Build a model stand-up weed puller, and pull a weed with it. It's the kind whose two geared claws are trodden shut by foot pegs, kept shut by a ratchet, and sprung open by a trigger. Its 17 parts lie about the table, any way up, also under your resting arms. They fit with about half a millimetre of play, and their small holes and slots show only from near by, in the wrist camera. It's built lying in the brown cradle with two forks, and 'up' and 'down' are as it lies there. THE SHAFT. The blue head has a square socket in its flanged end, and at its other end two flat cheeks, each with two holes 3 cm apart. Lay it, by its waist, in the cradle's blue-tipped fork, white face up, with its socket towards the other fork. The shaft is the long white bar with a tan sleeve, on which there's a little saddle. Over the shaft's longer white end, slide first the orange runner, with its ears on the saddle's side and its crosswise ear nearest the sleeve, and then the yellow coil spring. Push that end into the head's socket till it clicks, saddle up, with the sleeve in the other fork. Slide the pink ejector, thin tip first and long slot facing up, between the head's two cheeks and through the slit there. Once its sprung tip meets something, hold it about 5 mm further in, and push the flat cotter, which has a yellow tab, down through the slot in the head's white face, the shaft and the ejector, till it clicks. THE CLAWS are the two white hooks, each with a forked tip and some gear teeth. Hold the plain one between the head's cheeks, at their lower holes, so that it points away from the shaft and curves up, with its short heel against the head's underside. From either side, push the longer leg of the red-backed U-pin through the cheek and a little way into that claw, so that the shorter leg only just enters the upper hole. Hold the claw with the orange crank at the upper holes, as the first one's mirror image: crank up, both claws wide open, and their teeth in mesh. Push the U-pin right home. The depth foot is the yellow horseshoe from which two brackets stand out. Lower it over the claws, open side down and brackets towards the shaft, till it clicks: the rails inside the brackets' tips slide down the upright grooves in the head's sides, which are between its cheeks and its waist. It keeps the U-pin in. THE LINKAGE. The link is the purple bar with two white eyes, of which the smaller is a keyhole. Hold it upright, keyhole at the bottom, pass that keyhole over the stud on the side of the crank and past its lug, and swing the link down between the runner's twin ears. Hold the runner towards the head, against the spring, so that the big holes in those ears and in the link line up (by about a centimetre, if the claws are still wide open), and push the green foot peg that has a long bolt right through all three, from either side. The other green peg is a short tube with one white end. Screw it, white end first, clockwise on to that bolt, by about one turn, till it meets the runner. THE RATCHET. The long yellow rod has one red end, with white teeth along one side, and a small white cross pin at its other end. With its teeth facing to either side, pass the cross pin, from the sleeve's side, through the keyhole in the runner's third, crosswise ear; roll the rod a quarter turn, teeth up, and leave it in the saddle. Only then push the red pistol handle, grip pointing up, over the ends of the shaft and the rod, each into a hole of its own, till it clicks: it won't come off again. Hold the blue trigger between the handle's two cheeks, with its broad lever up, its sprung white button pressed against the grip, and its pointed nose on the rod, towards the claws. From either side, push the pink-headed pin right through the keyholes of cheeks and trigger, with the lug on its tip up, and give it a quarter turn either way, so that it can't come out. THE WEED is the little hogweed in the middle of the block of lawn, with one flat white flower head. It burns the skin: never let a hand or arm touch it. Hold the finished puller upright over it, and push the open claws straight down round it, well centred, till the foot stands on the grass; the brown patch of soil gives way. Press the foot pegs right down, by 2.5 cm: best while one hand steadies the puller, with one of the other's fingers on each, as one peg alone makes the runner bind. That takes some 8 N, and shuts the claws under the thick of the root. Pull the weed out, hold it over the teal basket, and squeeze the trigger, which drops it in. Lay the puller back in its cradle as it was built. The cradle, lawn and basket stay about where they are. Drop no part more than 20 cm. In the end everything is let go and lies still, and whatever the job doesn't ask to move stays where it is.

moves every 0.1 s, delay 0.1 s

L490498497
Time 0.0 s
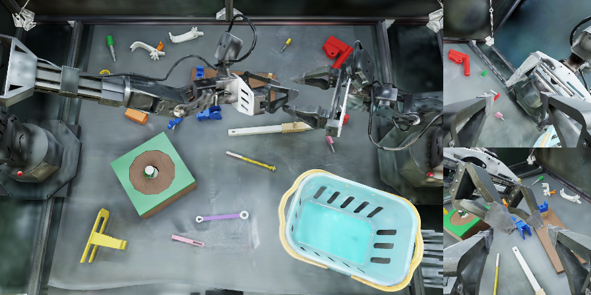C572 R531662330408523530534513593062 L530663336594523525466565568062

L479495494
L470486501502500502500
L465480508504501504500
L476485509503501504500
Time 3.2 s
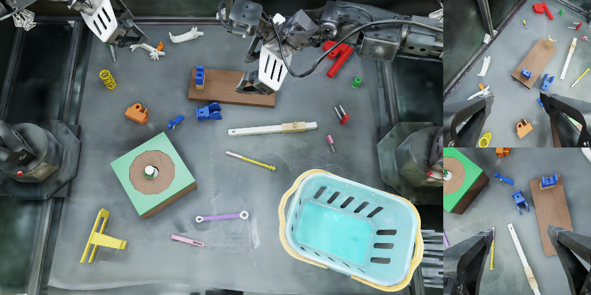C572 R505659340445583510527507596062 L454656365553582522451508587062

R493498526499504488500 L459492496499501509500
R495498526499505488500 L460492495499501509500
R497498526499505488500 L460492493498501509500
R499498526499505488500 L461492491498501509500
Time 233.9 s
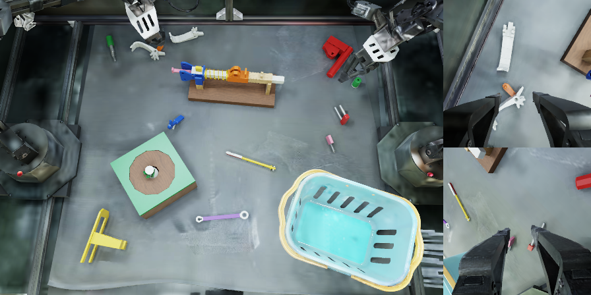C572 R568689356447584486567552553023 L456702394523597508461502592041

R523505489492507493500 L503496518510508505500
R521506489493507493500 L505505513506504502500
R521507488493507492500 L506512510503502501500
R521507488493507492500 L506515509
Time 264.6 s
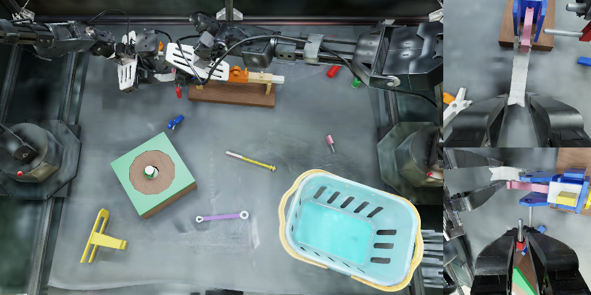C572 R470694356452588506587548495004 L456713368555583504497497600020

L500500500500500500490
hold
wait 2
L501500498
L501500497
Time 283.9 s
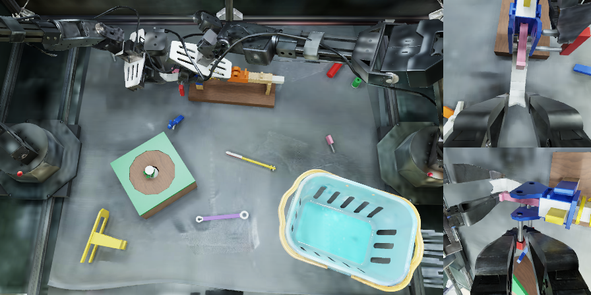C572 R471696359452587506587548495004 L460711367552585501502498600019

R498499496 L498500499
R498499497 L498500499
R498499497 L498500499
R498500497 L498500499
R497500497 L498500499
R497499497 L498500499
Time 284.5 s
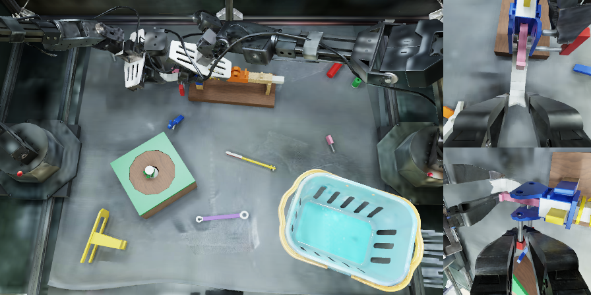C572 R471696359452588506588548495004 L460711367552585501502498600019

R498499497
R498499497
R498499497
R498500497
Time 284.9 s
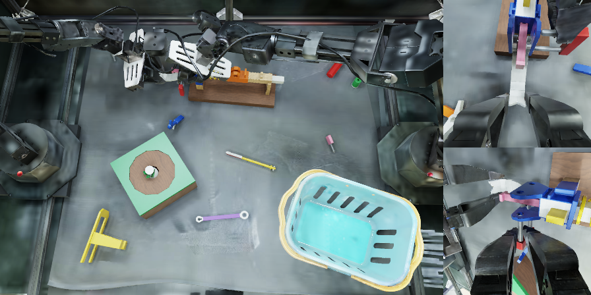C572 R471696359452588506588548494004 L459711367552585501502498600019

R498500497
R498499497
R499500496
R498499497
R498499497
R499500496
R498499497
R499500496
R498499497
R498499497
R498499497
R499500497
R499500497
R499500496
R499500497
R499500496
R498499497
R499500498
R499500499
R499499501
R499499502
R499499503
R500499505
R500500504
R500499504
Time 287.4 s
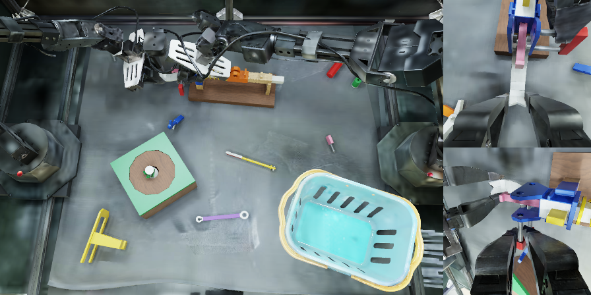C572 R471696359453588505588548494004 L459711367552585501502498600019

R500499504
R500499504
R500499504
R500499504
R500499504
R500499504
R500500504
R500500500
hold
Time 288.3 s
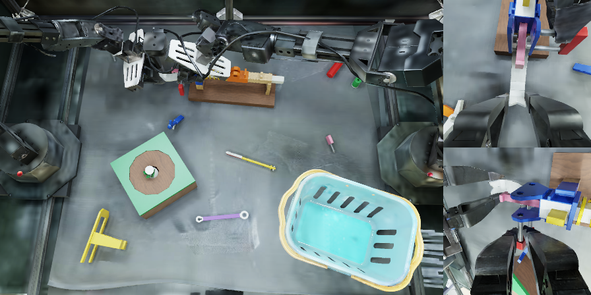C572 R471696359452588505588548495004 L459711367552585501502498600019

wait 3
R501499500
hold
R501499499
R502499500
R501498499
hold
R502499500
R502499500
R501499499
R502499499
R502499498
R501500496
R501499496
R501500493
R500499491499499500497
R500499491
R500498490
R500497489
R500497489
R500497489
R500497489
R500497489
R500497491
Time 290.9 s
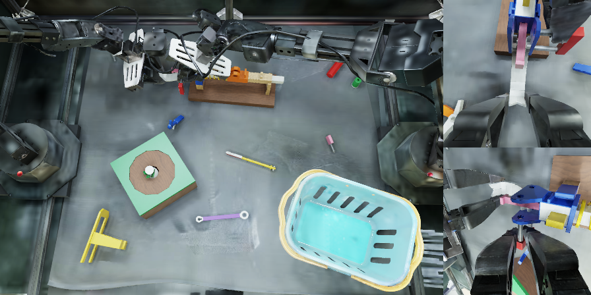C572 R471696360452588506587548494004 L459711367552585501502498600019

R499496491
R499497492
R499496493
R499496495
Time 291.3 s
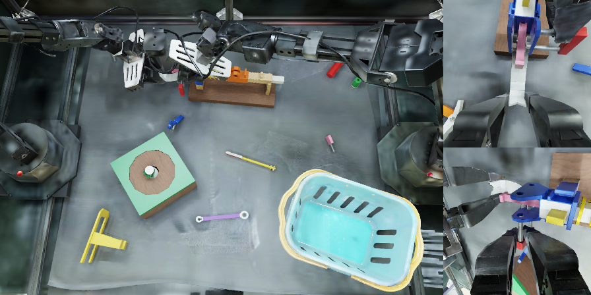C572 R471696359452588505588548494004 L459711367552585501502498600019

R500497495
R499497494
R500497495
R500497495
R500497495
R500497495
R500497495
R499498495
R499498496
R499498498
R499497499
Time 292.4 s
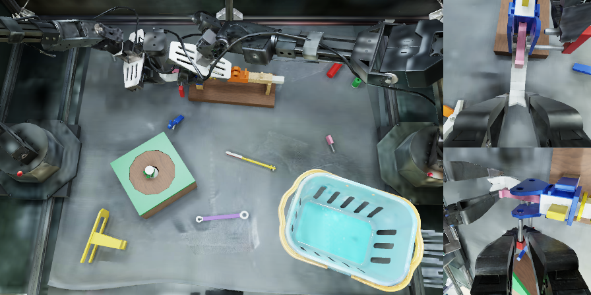C572 R471696358453588505588548495004 L459711367552585501502498600019

R499498500
R499497500
R499497501
R499498501
R498497502
R498498501
R498498498
R497498495501501501497
R498498495
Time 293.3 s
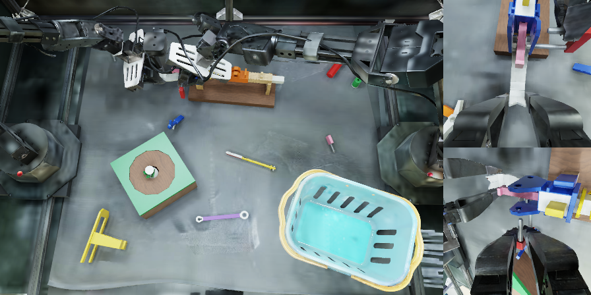C572 R471696357453588505588547494004 L459711367552585501502498600019

R497497495504501501497
R497499496505502501497
R497498499504501502497
R497499502
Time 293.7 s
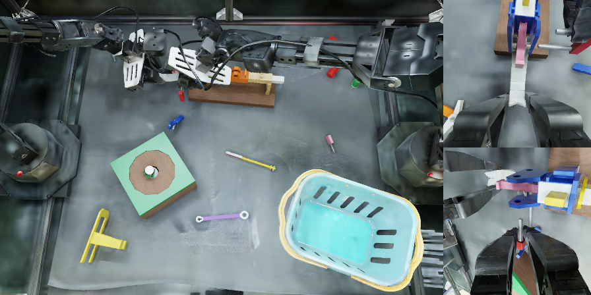C572 R471696355453588508588547494004 L459711367552585501502498600019

R497498505
R498499507
R498500506
R498500505
R498500506
R497499506
R497498506
R498500506
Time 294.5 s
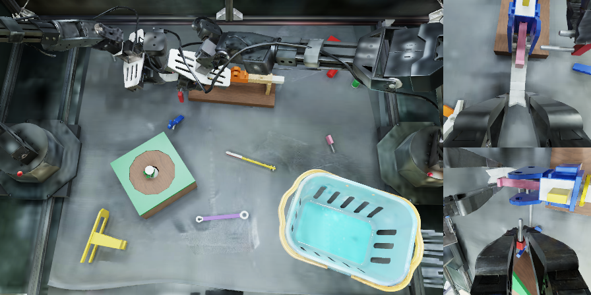C572 R471696354453588508588548495004 L459711367552585501502498600019

R497499506
R498500506
R497499506
R498499505
R498499506
R498500506
R498500506
R498500506
R498500506
R498500506
R498500506
R497499506
R498500506
R498500506
R498499506
R498500506
R498500506
R498499506
R498500506
R498500506
R498499507
R499499508
R499499508
R499499508
R498499507
R498499506
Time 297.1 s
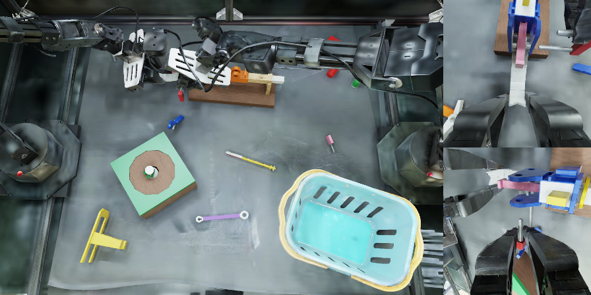C572 R471696355452588509588548495004 L459711367552585501502498600019

R498499506
R498499506
R498499506
R498499506
R498499506
R498500505
R498500505
R498500504
R499500504
R499500504
R499500504
R499500504
R498500504
R499500504
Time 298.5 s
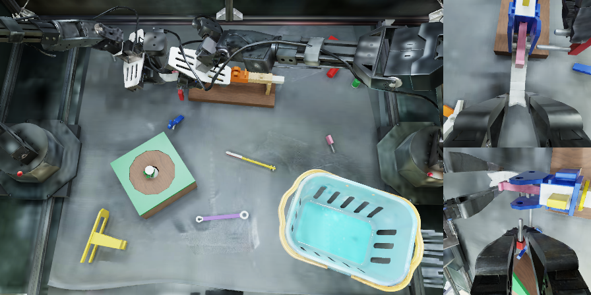C572 R471696356452587509587548495004 L459711367552585501502498600019

R499501502
R499502501
R499502501
R499502501
R499502501
R499502501
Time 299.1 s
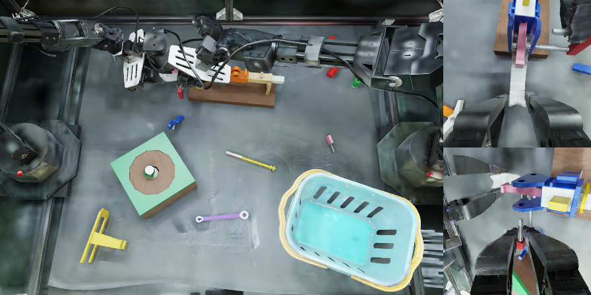C572 R471695356452587509587549495004 L459711367552585501502498600019

R500503501
R500504501
R500504501
R500504501
R500503500
R500504500
R500503501
R500503501
R500503500
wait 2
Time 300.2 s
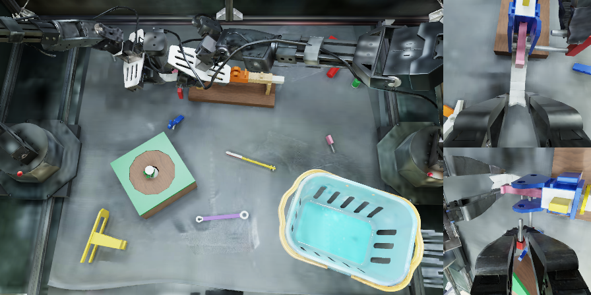C572 R471696357452587509587549495004 L459711367552585501502498600019

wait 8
R500499501
R501501502
R500500503
R500501503
R501500504
R501500504
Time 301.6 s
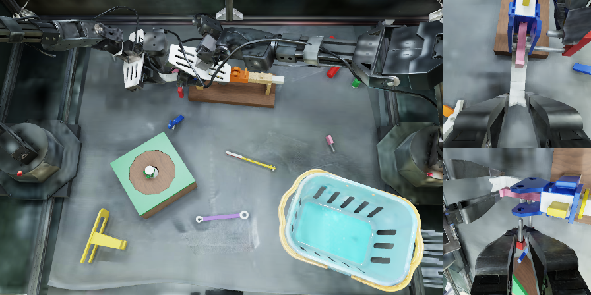C572 R471696357452587509587549495004 L459711367552585501502498600019

R501500505
R501500507
R501499508
R501499509
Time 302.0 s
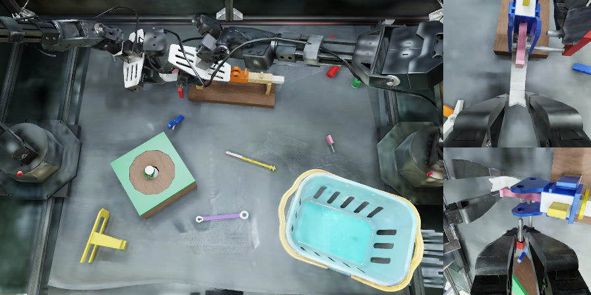C572 R471696357452587509587549495004 L459711367552585501502498600019

R500500500500500500497
R500500500
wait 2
R501501502
R502501504
R502502505
R502500505500501500497
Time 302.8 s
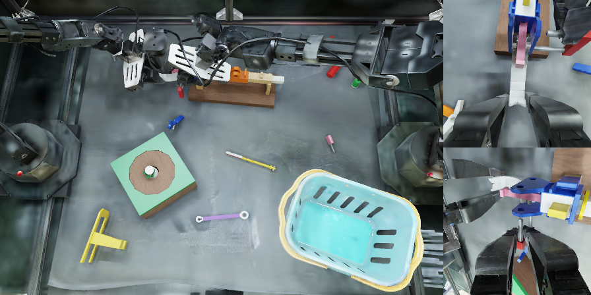C572 R471696357452587508587548496004 L459711367552585501502498600019

R503502506
R502500507
R502500508
R501500508
R502500508
R502500509
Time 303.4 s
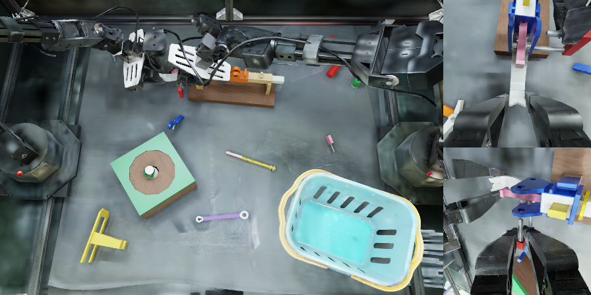C572 R471696357452587508587548496004 L459711367552585501502498600019

R501500509
R502501509
R502500508
R502500509
R502500509
R501500508
R502500509
R502501508
R501500508
R502501508
R502501508
R502501508
R502501508
R502501508
R502501507
R502501507
R502501507
R502500508
R502500508
R503500508
R503499508
R502499508
R503499508
R503499508
R503499508
R503499508
R503499508
R503499508
R503499508
R502499508
R502499508
R503499508
R503499508
R503499508
R503499508
R503499509
R503499509
R503499509
R503499508
R503499508
R503499508
R503499508
R503499508
R503499508
R503499508
R503499508
R502497508
R502494508
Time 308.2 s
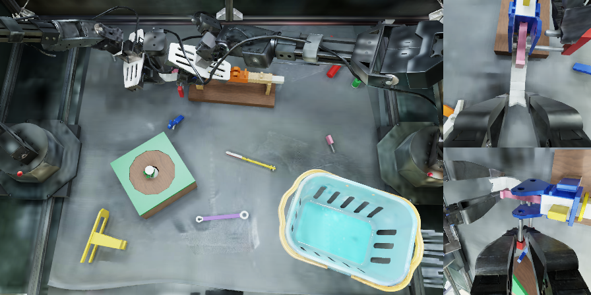C572 R471696358452587508587548496004 L459711367552585501502498600019

R502493506
R501492503
R501493503501501501497
R500492502
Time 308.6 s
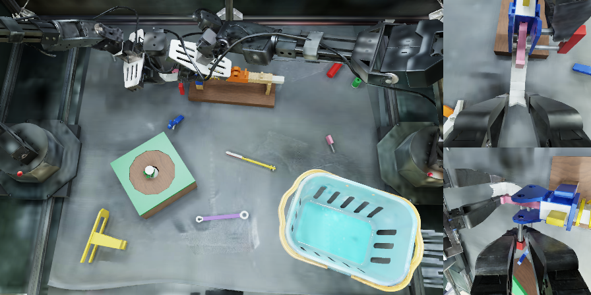C572 R471696360453588508588548495004 L459711367552585501502498600019

R500492502
R500492502
R500492503
R500492502
R500492502
R500492502
R500492502
R500493502
R500492502
R500494502
R501497501500500500497
R501498501
R500499501
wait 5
R501502499
R501504498500500499497
R502504498
R502503498
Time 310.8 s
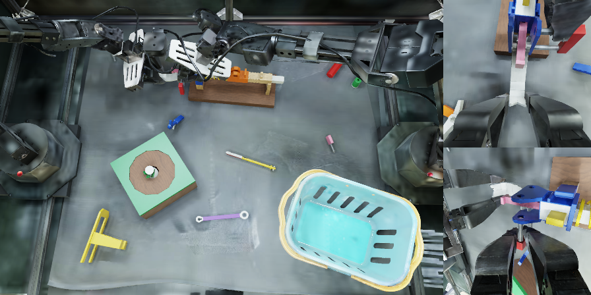C572 R471696360452587509588548495004 L459711367552585501502498600019

R501503498
R501503498
R502503498
R502504498
R502503498
R501503498
R502503498
R501502498
R501503498
R501503498
R501503498
R501504498
R502504498
R502503498
R501503498
R502503499
R501502499
R501502499
R502503499
R502503499
R501503498
R501502499
R501502499
R501503496
R501502494
R501503493
R501503494
R501503494
R501503494
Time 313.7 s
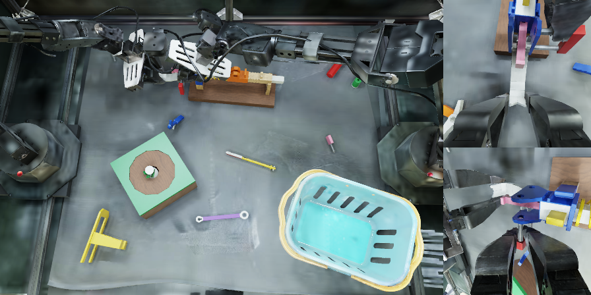C572 R471696360452587509588548495004 L459711367552585501502498600019

R501503494
R501503494
R501503494
R501503494
R501502494
R501502494
R501502495
R501502495
R501502495
R501502495
R501501497
R501501500
hold
hold
R501502499
R501502499
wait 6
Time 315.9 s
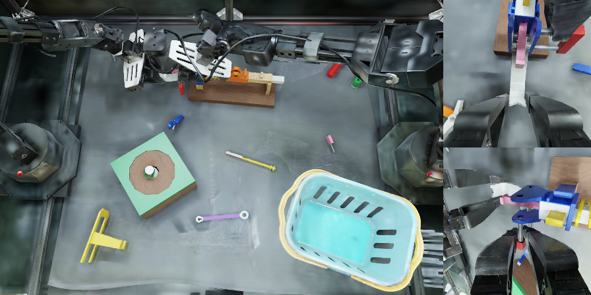C572 R471696360453588509588548495004 L459711367552585501502498600019

R499500501
hold
R499500502
R499500502
R499500502
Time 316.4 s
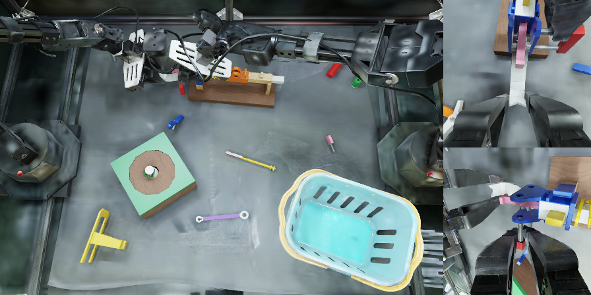C572 R471696360453588509588547495004 L459711367552585501502498600019

R499500502
R499500502
R499500502
R499500502
R499501502
hold
R499500502
hold
R499500502
R499500502
hold
L500500501500500500514
L500501500500500500512
L500500500500500500510
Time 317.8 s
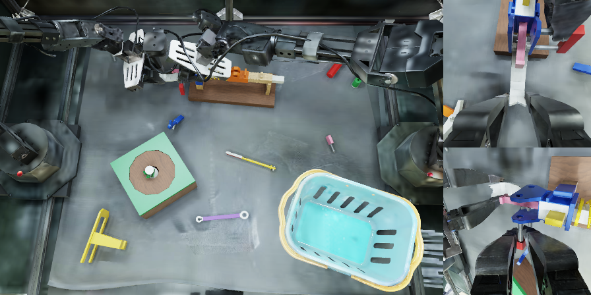C572 R471696360453588508588547495004 L459711367552585501502498600025

hold
hold
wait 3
L493488498
L485476498
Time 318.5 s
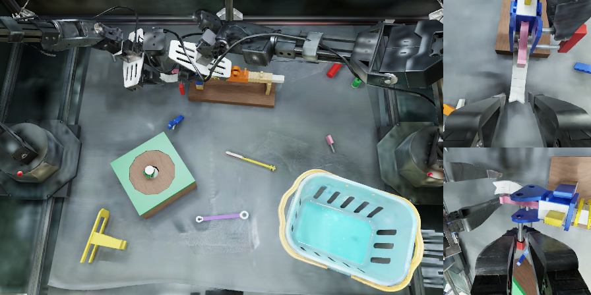C572 R471696360453588508588547495004 L459711367552585501502498600029

L482472502496494500500
R500499501 L482476504492488501500
L489486505489485502500
L496491508489484501500
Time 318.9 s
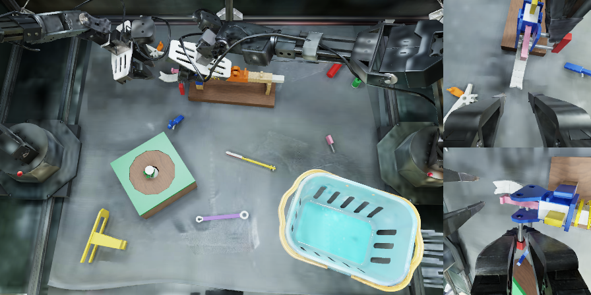C572 R471696360453588509588547495004 L453703368551586499492506600029

L499494509489483501500
L499497509489483501500
L499498509488482502500
L499499509488482502500
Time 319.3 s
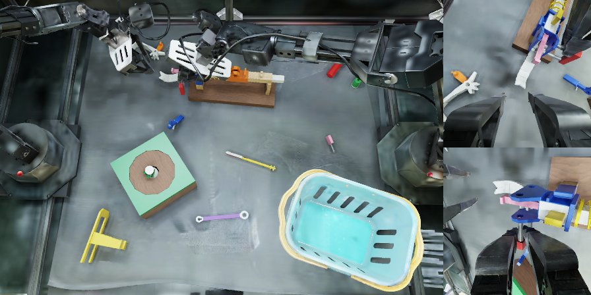C572 R471696360453588509588547495004 L452702371550586498470520593029

L498499510489482502500
L498499510489483502500
L498499510489483502500
L498499510489482502500
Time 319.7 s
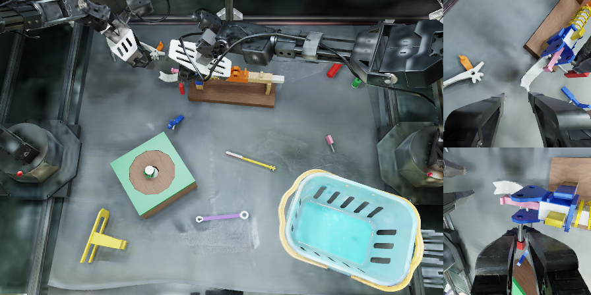C572 R471696360453588509588547495004 L451702374549587496449532580029

L498499510489482502500
L498499510489482502500
L498499510489482502500
L498498511489482502500
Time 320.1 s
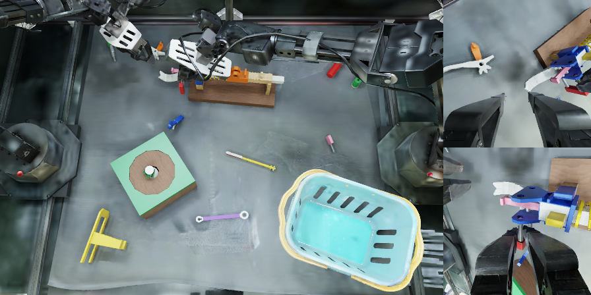C572 R471696360453588509588548495004 L450702376547588494432541560029

L498498511490482503500
L497499510490482503500
L497499510490482503500
L496499511490482503500
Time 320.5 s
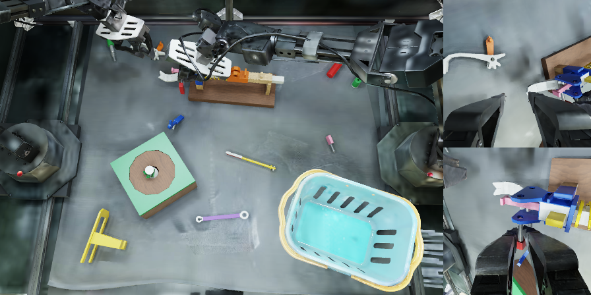C572 R471696360453588509588548495004 L449702379546588492419546536029

L496498511490482503500
L496499511490481503500
L496499511491481503500
L496499511491482503500
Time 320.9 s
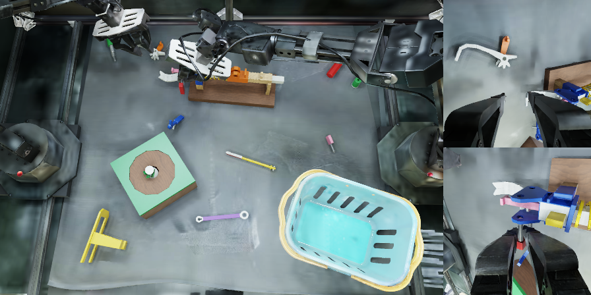C572 R471696360453588509588547495004 L447702382545589491411545509029

L496498511491482503500
L496499511491481504500
L495499511491481504500
L495499512491482504500
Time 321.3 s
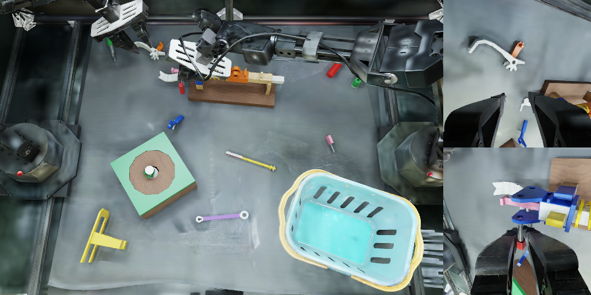C572 R471696360453588509588547495004 L445702384543590490411541481029

L495499512491482504500
L494499511492481504500
L494499511492481504500
L494499511492481504500
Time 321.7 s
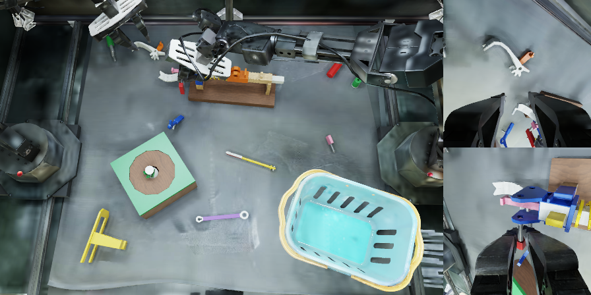C572 R471696360453588509588547495004 L443703387541590489417533455029

L493499512492481504500
L493499512492481504500
L494499511492481504500
L493499511492481504500
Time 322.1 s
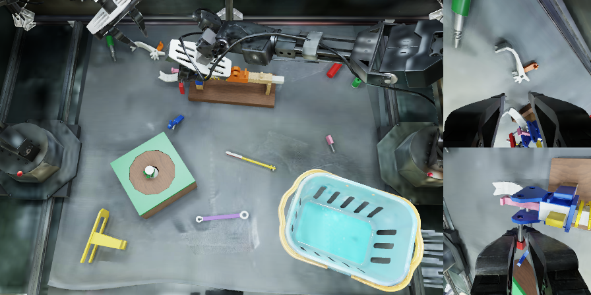C572 R471696360453588509588547495004 L440703390540591489429522433029

L493499511493481504500
L492500511493480505500
L495503510495487503500
L497506508498494502500
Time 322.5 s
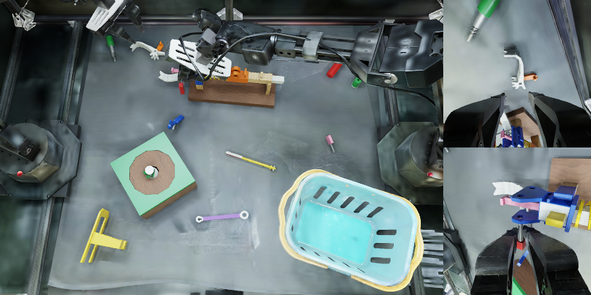C572 R471696360453588509588547495004 L438703392538592489447512416029

L498507507499497501500
L498507506
L498507506500497501500
L498507507500497501500
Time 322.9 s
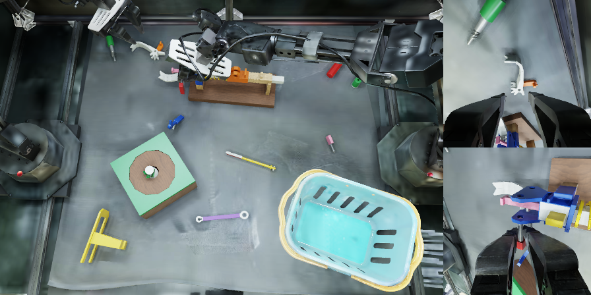C572 R471696360453588509588547495004 L437706393537592488450509414030

L499506506
L499503505
L499500504
L499499504
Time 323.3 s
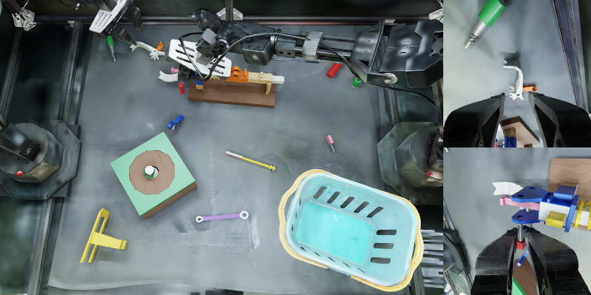C572 R471696360453588509588547495004 L437708394536592488452508413030

L499499504
L499499503
L499499502
L499499502
L499499502
L499499502
L499499502
L499499502
L499499502
L499499502
L499499502
L499499502
L499499502
L499499502
L499499502
L499499502
hold
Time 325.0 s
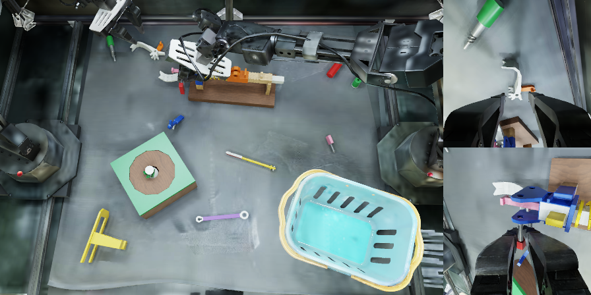C572 R471696360453588509588547495004 L437708394536592489452508413030

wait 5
L502510501
L502518502
L502516502
L503515500
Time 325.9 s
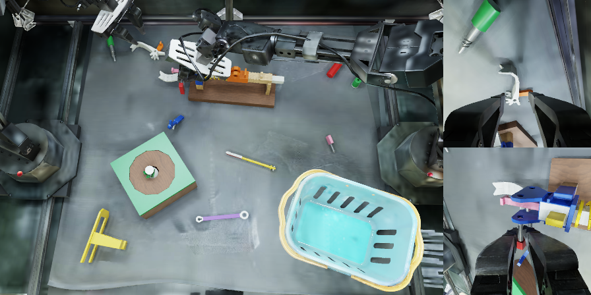C572 R471696360453588509588547495004 L437711396536593489453508412030

L503516499
L502513498
L503512496
L504512494
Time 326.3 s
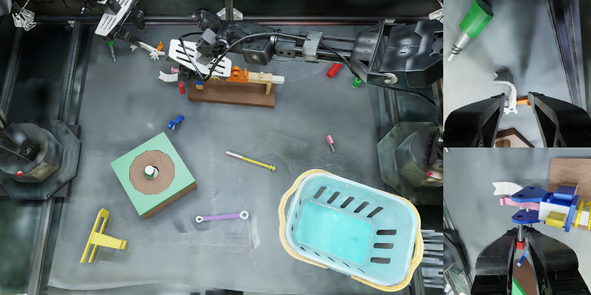C572 R471696360453588509588547495004 L438715397536593490453509412030

L503512494
L504512492
L505512492
L505511492
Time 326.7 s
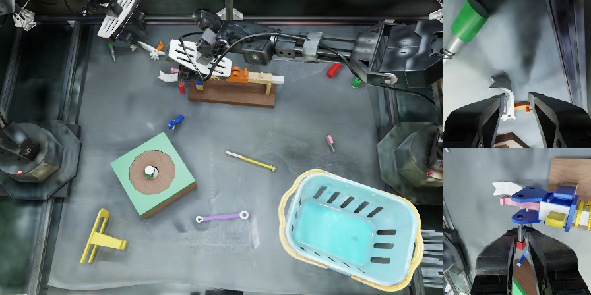C572 R471696360453588509588547495004 L438718398537593491454509412030

L504509491
L502507492
L502505492
L502505491
